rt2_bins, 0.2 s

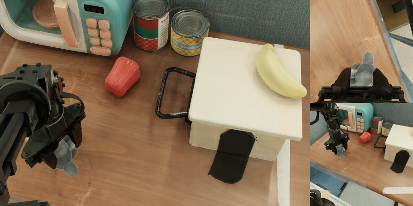R 222 105 68, -1 1 -100, -92 38 1, 37. Camera 16 -90 579, 52 15 -84, 28 -96 0

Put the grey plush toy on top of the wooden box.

0 131 122 133 125 133 121 154
